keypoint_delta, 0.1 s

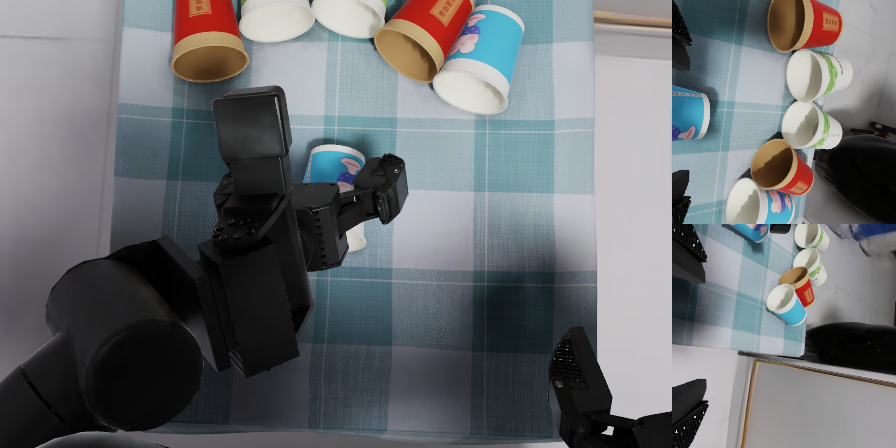R 226 759 97, -8 58 81, 99 -2 12, 82. L -8 858 247, 20 76 62, 97 -25 -1, 82. Camera 932, 0 98 22, 100 0 0

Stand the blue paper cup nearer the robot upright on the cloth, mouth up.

L504526487505495503494488515
